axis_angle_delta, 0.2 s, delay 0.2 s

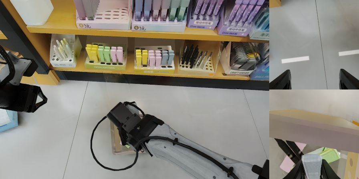R 261 3 79, 35 13 -93, 35 -94 1, 23. L 274 289 275, 40 -5 -91, -11 -99 1, 59. Camera 74 -18 678, 53 4 -85, 7 -100 0

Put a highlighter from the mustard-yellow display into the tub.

right position: 0.5 0.3 -0.1; rotation: 0.46 -0.79 0.40 1.2; gripper: 3.6
left position: 0.0 0.0 0.0; rotation: -0.64 0.69 -0.32 0.1; gripper: 6.0
